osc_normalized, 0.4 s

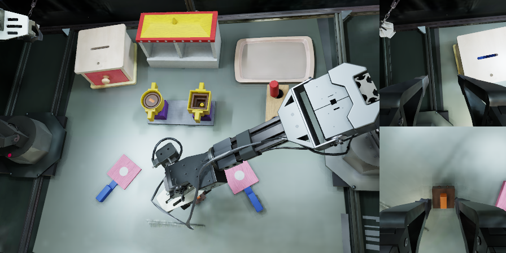R -132 -48 29, 0 0 -100, 60 -80 0, 30. L 235 385 231, 43 -4 -90, -9 -100 0, 44. Camera -241 -192 854, 33 20 -92, 7 -98 -18

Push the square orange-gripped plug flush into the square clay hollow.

[0.005, 0.005, 0.004, 0.009, -0.001, -0.006, 1.00, 0.000, 0.000, 0.000, 0.000, 0.000, 0.000, -0.38]
